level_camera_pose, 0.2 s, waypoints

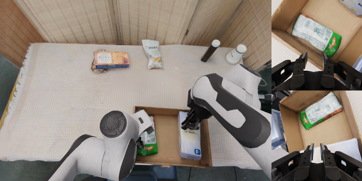R 222 685 120, -36 87 -34, 30 45 84, 15. L 6 710 79, 18 98 3, 52 -7 -85, 34. Camera 858, 1 93 38, 100 -1 0
R555671280464587466530545584015 L501678270518598503552493415034

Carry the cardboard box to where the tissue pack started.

R563671273469591472554541574034 L498676270513599504567495426034
